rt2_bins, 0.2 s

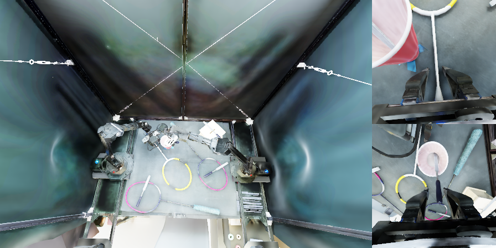R 151 56 177, 2 3 -100, 84 -54 0, 38. L 185 214 12, -43 -35 -83, -62 79 -1, 33. Camera -234 -14 1242, 45 -1 -89, 2 -100 2

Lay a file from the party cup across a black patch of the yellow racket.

0 129 128 111 127 129 131 87 128 127 128 128 128 128 255
